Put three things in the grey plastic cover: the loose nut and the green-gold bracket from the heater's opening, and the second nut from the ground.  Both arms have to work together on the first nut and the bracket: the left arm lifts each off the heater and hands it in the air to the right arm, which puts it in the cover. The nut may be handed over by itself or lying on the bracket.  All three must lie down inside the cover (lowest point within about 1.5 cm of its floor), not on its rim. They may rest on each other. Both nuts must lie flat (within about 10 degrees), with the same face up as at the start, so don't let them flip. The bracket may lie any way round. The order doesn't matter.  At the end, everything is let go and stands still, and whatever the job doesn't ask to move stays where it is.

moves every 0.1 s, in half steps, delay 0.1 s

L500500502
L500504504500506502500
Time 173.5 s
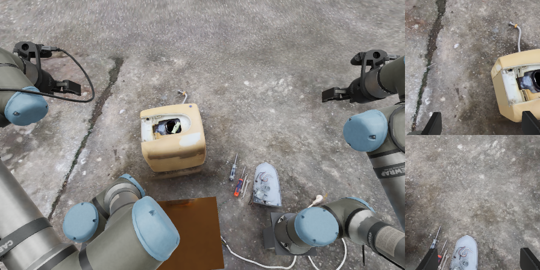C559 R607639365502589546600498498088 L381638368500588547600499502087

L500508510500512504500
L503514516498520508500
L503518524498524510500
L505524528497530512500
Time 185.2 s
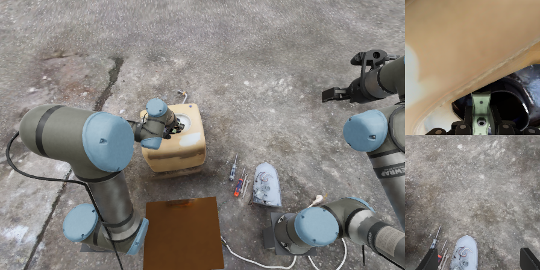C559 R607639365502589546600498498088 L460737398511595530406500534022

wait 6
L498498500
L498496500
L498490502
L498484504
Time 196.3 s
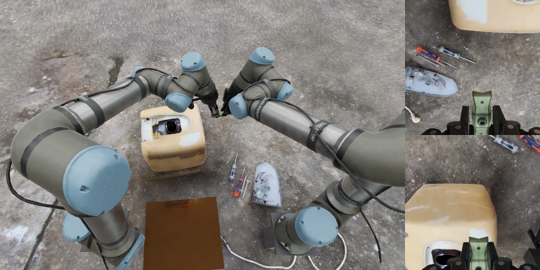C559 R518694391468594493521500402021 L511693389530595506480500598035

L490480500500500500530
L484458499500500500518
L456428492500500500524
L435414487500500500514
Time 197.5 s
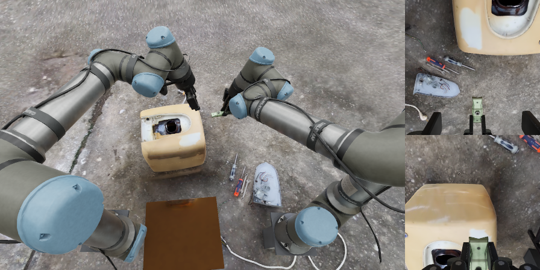C559 R518694391468594493521500402021 L489668385530595506480500598087

R504510504
R517536517500502498490
R538576536500506498490
R562620551500508498490
R589654556500512500490
R612680551500512500490
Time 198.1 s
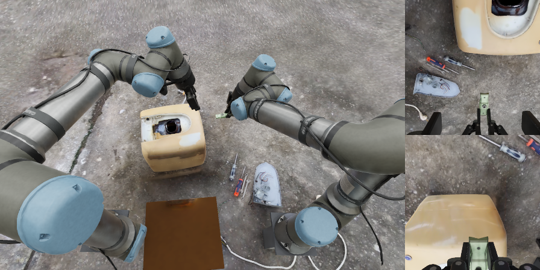C559 R526709398468595495517500402021 L489668385530595506480500598087

R636700540498516500490
R655710519498516500490
R668710494500518500490
R675706466500516498490
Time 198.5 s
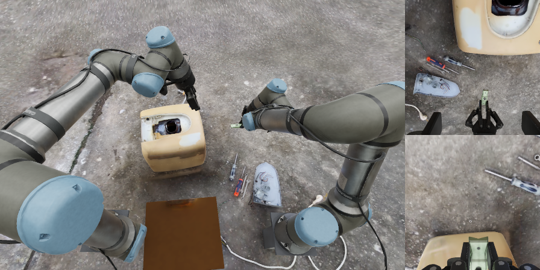C559 R551745405468595498508500400021 L489668385530595506480500598087

R669692440500516498490
R662674416498516500490
R646652401500516500490
R625628394500516500490
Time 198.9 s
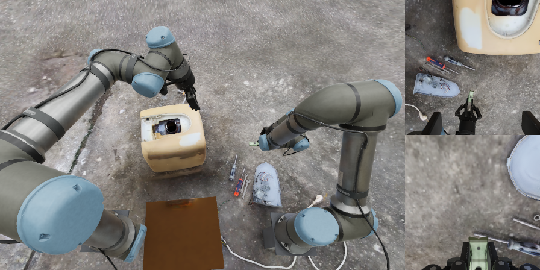C559 R582779394468595501497500400021 L489668385530595506480500598087

R601602395500514500490
R580576406498510502490
R555554425498506502490
R532532452
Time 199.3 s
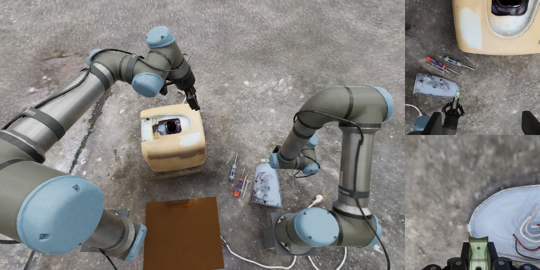C559 R600797376468595504489500401021 L489668385530595506480500598087

R513514477
R504502492
hold
hold
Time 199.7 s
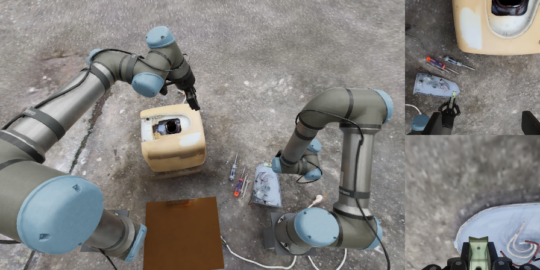C559 R603800372467594504488500401021 L489668385530595506480500598087

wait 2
R496510496500504500490
R492520494500506500490
R490530490500508500490
R490530490
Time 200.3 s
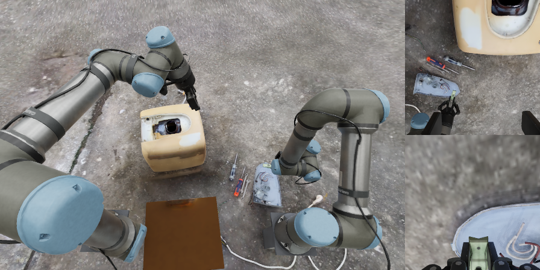C559 R602802371467594505486500401021 L489668385530595506480500598087

R494530494
R496530498
R500524502
R500516502
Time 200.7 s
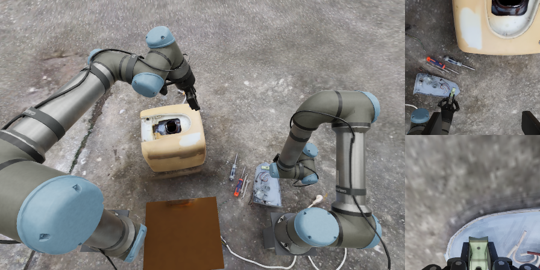C559 R601807370467594505484500401021 L489668385530595506480500598087

R500508502
R500506500
R500506500
R500504502
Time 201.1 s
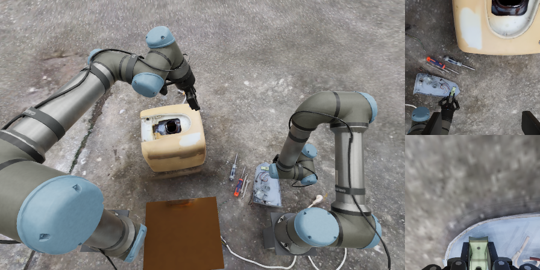C559 R601809370467594505484500401021 L489668385530595506480500598087

R500502502500502498514
R500500502500502498510
R498500500500500500510
hold
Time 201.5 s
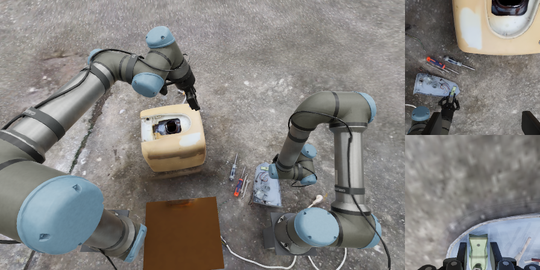C559 R601809370468595505484500401031 L489668385530595506480500598087

R500484500
R502468500
R492438504
R482420507
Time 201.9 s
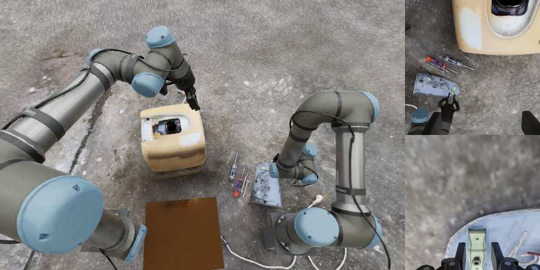C559 R601806370468594505484500401031 L489668385530595506480500598087

R451412520
R425416528
R406420534
R404420535
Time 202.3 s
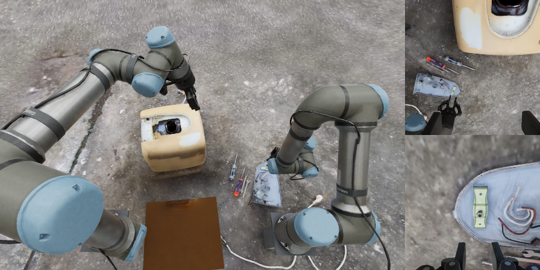C559 R591791374468594505484500401031 L489668385530595506480500598087

R411428532
R421436528
R443454521
R457466516
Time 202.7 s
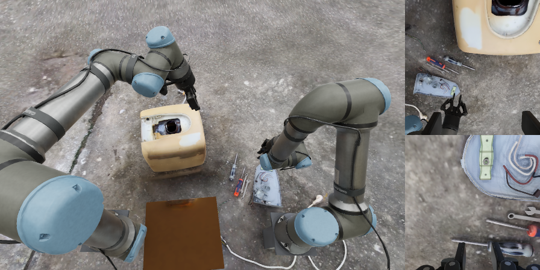C559 R576779379468594505484500401031 L489668385530595506480500598087

R478482509
R490490504
hold
hold
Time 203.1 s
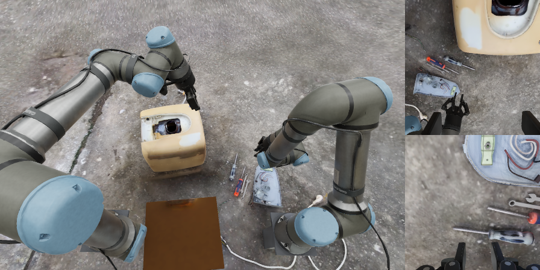C559 R572775381468594505484500401031 L489668385530595506480500598087

hold
R486504511
R452520536500492504500
R403544571500484508500
R354566593501474512500
R320582596501470512500
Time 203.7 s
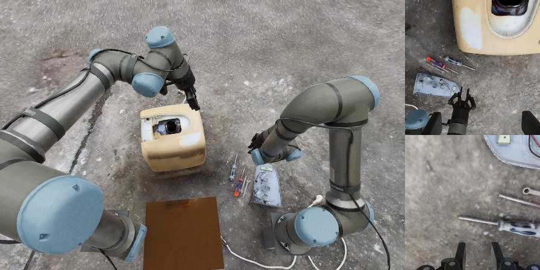C559 R560780389464593503490500400031 L489668385530595506480500598087

R300592583501468514500
R297596566499468514500
R314590543499472512500
R349574523498476508500
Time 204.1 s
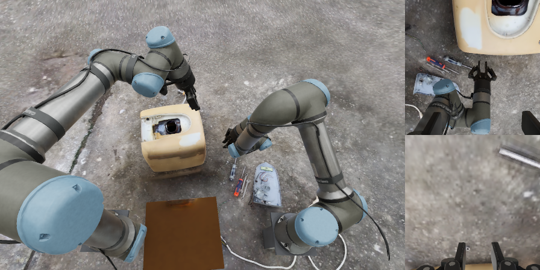C559 R525796404456590496510500401031 L489668385530595506480500598087

R404550508498486506500
R456524502498494502500
R490508498
R500504498
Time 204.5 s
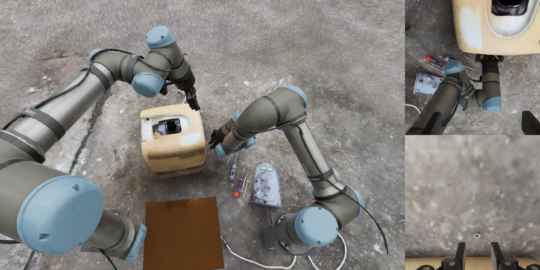C559 R508804407454588491518500402031 L489668385530595506480500598087

hold
hold
R496508498500498500495
R490512498500496500495
R486516497500494500495
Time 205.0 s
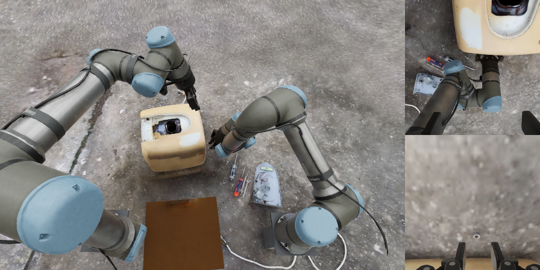C559 R508804406454589491519500402029 L489668385530595506480500598087

R490512498
R494512498
R494510498500496500500
R492512498
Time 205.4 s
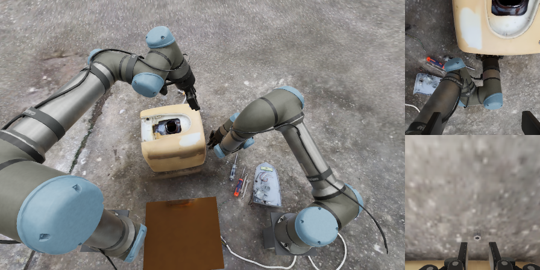C559 R506806406455589490521500402026 L489668385530595506480500598087

R490512498
R492510498500498500500
R494510498
R496508498
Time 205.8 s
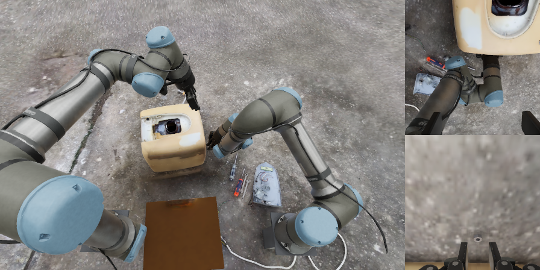C559 R505808406455589489523500403026 L489668385530595506480500598087

R496510496
R494508498
R496508498
R496508500
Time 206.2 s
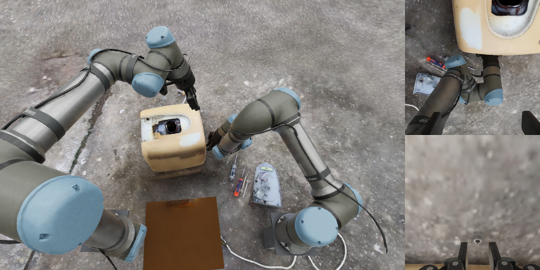C559 R504809406455589489523500403026 L489668385530595506480500598087

R498506498
R496506498
R498506498
R498506498
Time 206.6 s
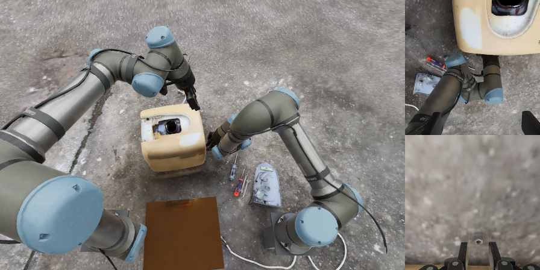C559 R503810406455588489523500403026 L489668385530595506480500598087

R498506500
R498506500
R498508498
R498506498
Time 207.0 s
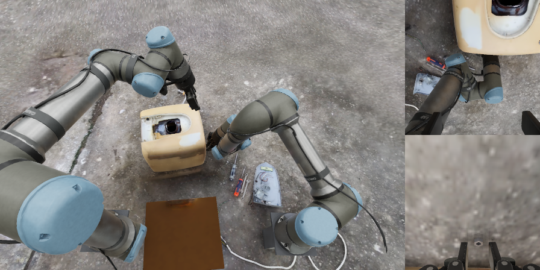C559 R503811406455589489523500403026 L489668385530595506480500598087

R498506498
R498506500
R498506498
R498504500
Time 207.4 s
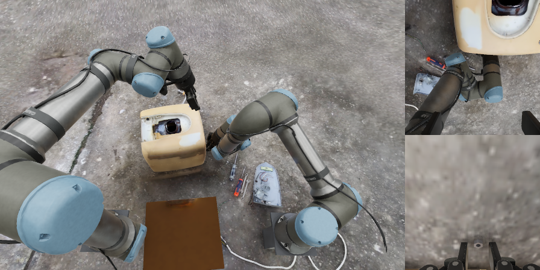C559 R503812406455589489523500403026 L489668385530595506480500598087

hold
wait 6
R500502498500500500474
R498502498500500500474
R498502498500500500476
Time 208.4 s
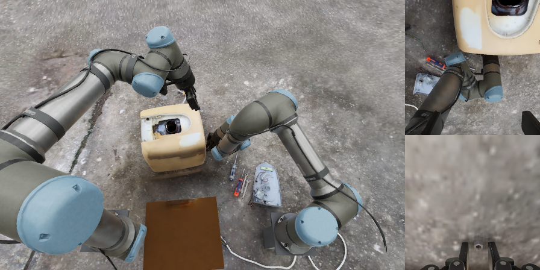C559 R502812406455588489523500403017 L489668385530595506480500598087

R500502498500500500492
R500500498500498500492
R500500498498498500492
R508488500
R514476501
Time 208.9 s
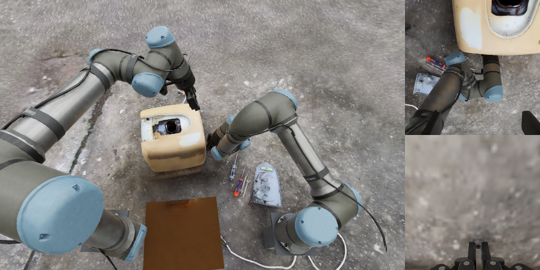C559 R502812406455588489524500403009 L489668385530595506480500598087

R500500500
R500500500
R492512500
R504498500
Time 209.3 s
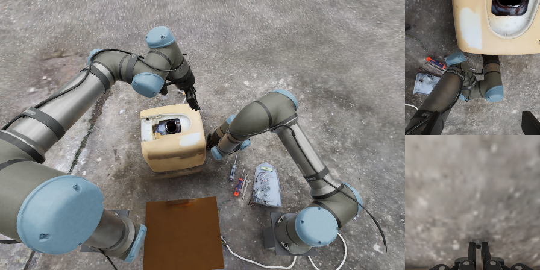C559 R502812406455588488524499403009 L489668385530595506480500598087

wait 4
R500496500
R500494500
R500490500
R500490500
R502482500
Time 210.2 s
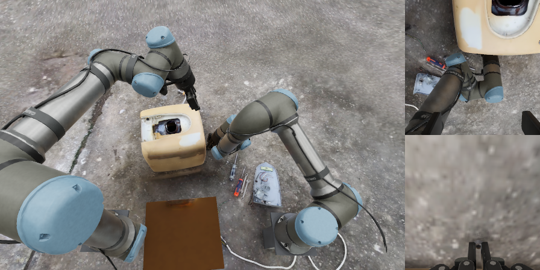C559 R503811405455588488524499403009 L489668385530595506480500598087

R504478502
R512466501
R520460499
R543444482502506500492
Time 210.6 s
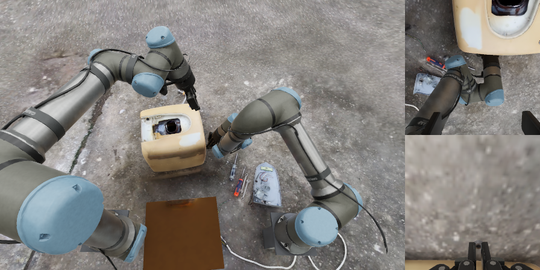C559 R504807405455588488524499403009 L489668385530595506480500598087

R561434469502510500492
R578426456502516500492
R582426452500518500492
R586428448500520500492
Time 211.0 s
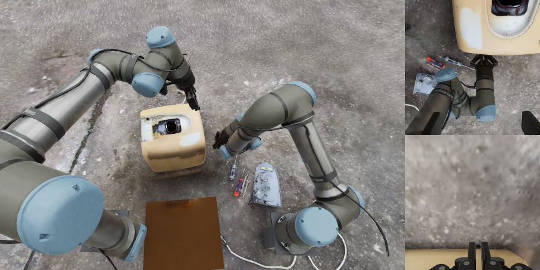C559 R516795399454589492518500402009 L489668385530595506480500598087

R584428448500518502492
R580430452502518502492
R578432452502518502492
R560446463500516500492
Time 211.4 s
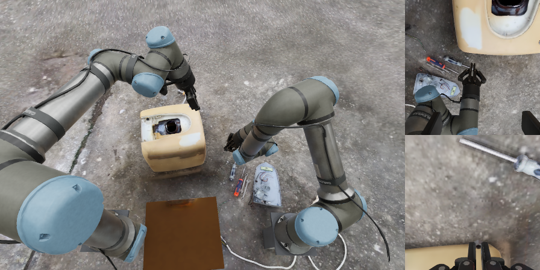C559 R529784391453588497507500400009 L489668385530595506480500598087

R545460472500514500492
R520480489500508500492
R508492496
hold
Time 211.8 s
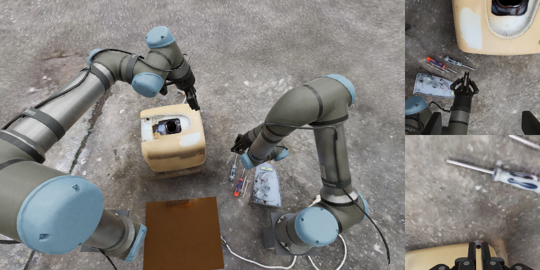C559 R539776385453588501498500400009 L489668385530595506480500598087

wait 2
R512504499
R550520496500500498492
R601542483
R649562465500500496492
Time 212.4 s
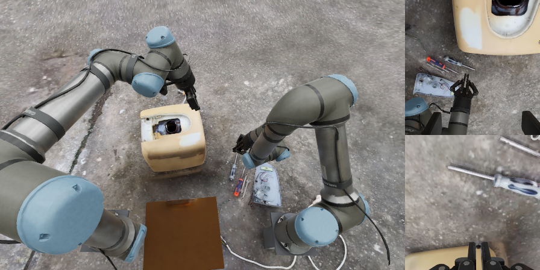C559 R541776385453588501498501400009 L489668385530595506480500598087

R676570444
R687574423498500496492
R678570404
R661564388
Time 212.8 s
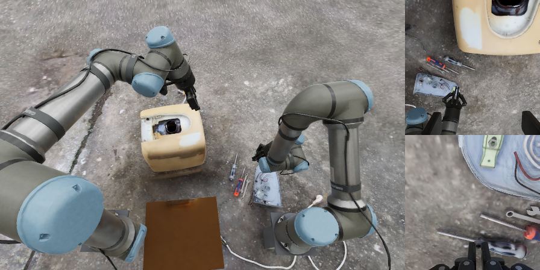C559 R575790374455590501498500400009 L489668385530595506480500598087

R635552384500500504492
R607542389
R574530410500500506492
R541518440
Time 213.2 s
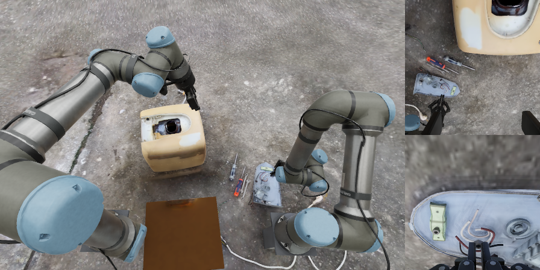C559 R599799355454589501498500400009 L489668385530595506480500598087

R517508473
R504504490
hold
hold
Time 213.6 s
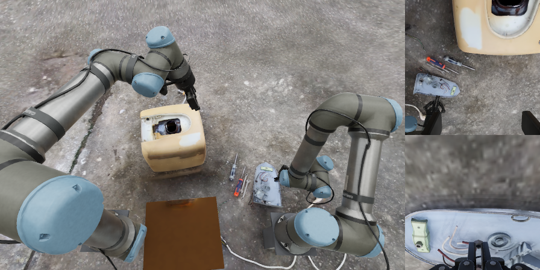C559 R603800349453588501498500400009 L489668385530595506480500598087

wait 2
R498510498
R498520498
R496528500
R496530500
R498528500
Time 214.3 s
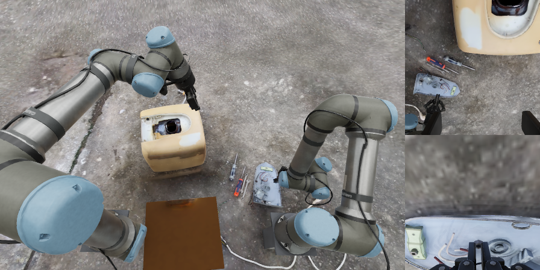C559 R602804349453588501498500400009 L489668385530595506480500598087

R500528500
R500522500
R500516500
R500508500
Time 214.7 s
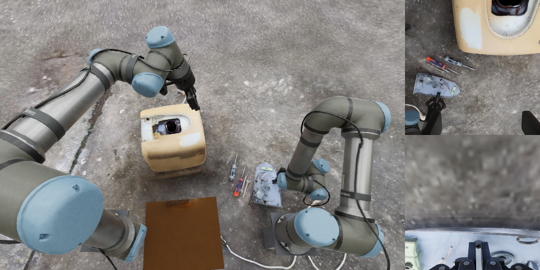C559 R602809349453588501498500400009 L489668385530595506480500598087

R500506502
R500504500
hold
R500500500500500500518
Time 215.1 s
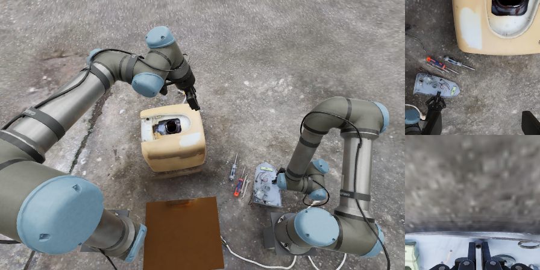C559 R602810349453588501498500400009 L489668385530595506480500598087

R500500500500500500518
R500500500500500500518
R500500500500500500507
R500494500
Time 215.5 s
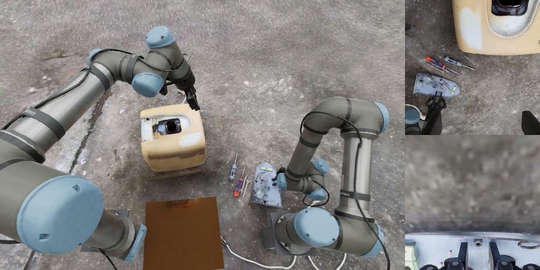C559 R602810349453588501498500400026 L489668385530595506480500598087

R500488500
R500470500
R500454500
R500428502500500500540
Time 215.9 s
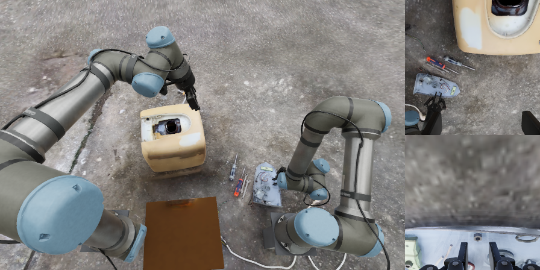C559 R602807349453588501498500400026 L489668385530595506480500598087

R500412502500500500540
R500398502500500500540
R500396500500500500540
R500412500500500500534
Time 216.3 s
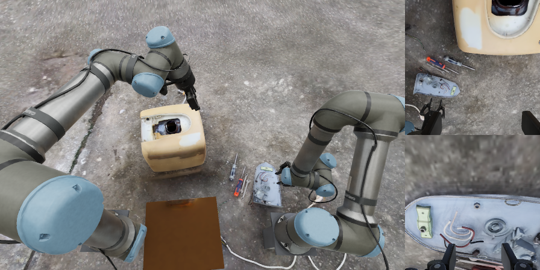C559 R602791349453588501498500400059 L489668385530595506480500598087

R500428500500500500522
R500454500500500500510
R500466500
R500486500
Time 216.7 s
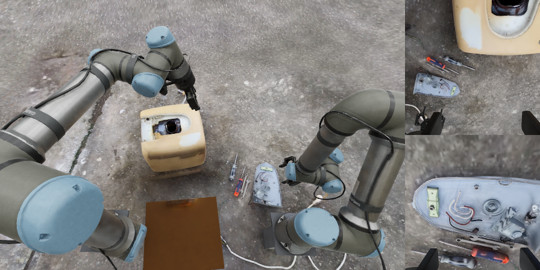C559 R602779349453588501498500400087 L489668385530595506480500598087

R500494500
hold
hold
hold
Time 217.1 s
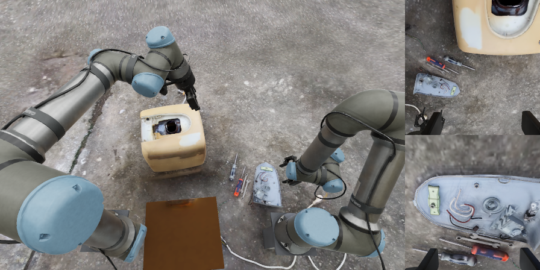C559 R602777349453588501498500400087 L489668385530595506480500598087

hold
hold
hold
hold
